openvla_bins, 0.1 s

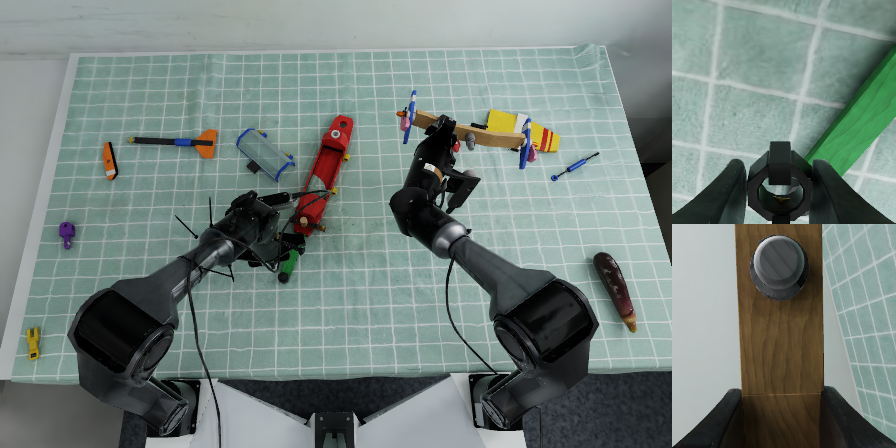R 197 -177 834, 35 -72 60, -21 56 80, 30. L -130 69 909, 0 36 93, 97 -21 8, 26. Camera 928, 0 -36 -93

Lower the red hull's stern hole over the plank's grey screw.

128 128 128 128 128 128 42 134 133 127 128 129 130 32
